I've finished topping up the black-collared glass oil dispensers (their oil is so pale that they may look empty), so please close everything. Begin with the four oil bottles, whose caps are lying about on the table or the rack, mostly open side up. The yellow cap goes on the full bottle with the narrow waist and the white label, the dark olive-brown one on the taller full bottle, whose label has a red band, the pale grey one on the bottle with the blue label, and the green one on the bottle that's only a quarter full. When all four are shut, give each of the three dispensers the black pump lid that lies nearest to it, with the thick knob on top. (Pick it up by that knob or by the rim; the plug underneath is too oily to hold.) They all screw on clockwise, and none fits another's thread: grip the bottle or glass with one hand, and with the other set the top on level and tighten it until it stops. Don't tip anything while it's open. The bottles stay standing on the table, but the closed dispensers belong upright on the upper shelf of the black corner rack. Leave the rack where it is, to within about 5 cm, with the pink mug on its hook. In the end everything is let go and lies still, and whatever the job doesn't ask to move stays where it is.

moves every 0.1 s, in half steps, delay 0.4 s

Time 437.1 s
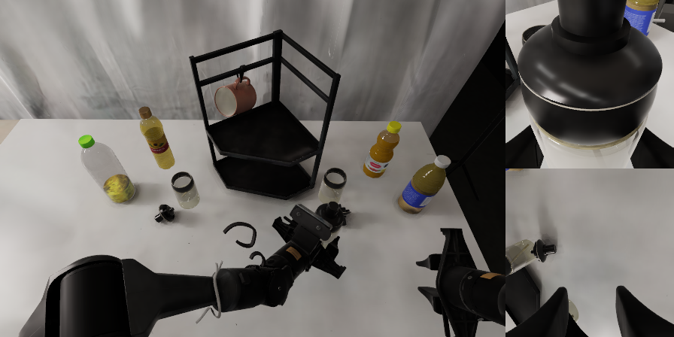C552 R573631289494588548498548412037 L538648324561549562572500430062

R537488486519514467500 L511444566512502493490
R536488488516512463500 L509446566510500494490
R529490511514498463500 L520446541512502491490
R525498527512484461500 L535444520514506489490
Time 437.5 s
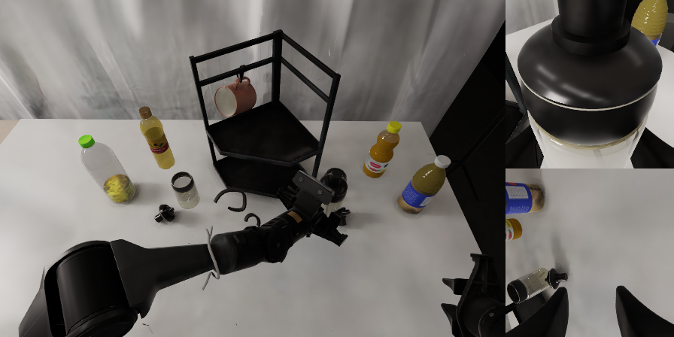C552 R581633283510581558493559420037 L541640337565548560568498427062

R510500548507468472500 L514424501515504485490
R501494558505460482500 L494408490515502483490
R493492562499456488507 L470394497513498481490
R487494563495458488507 L454384512511496481490
